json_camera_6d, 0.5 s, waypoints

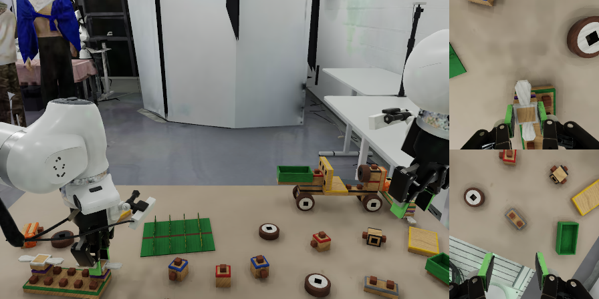R 331 103 618, -9 84 53, 90 -15 40, 53. L -258 237 715, -1 93 36, -11 36 -93, 31. Camera 528, 0 -93 -36
{"right": {"position": [0.331, 0.103, 0.618], "rotation": [-0.419, -0.514, 0.748, 0.903, -0.152, 0.402], "gripper": 0.053}, "left": {"position": [-0.258, 0.237, 0.715], "rotation": [0.994, 0.046, -0.099, -0.109, 0.360, -0.926], "gripper": 0.031}}

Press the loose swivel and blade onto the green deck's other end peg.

{"right": {"position": [0.331, 0.103, 0.618], "rotation": [-0.420, -0.514, 0.748, 0.903, -0.151, 0.402], "gripper": 0.053}, "left": {"position": [-0.256, 0.232, 0.713], "rotation": [0.994, 0.046, -0.099, -0.108, 0.360, -0.926], "gripper": 0.053}}
